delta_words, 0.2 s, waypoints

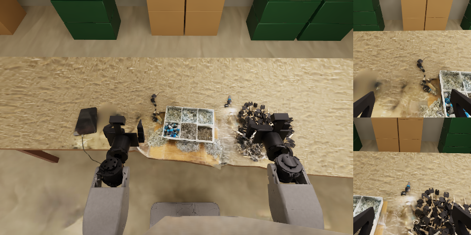R 319 592 293, 2 35 94, 100 -2 -2, 89. L -184 598 284, 1 37 93, 100 1 -1, 89. Base. Head 0 63. Camera 884, 0 89 45, 100 0 0

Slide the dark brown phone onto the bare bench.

R right 0 tipaway 0 L tipaway 0 B509497500
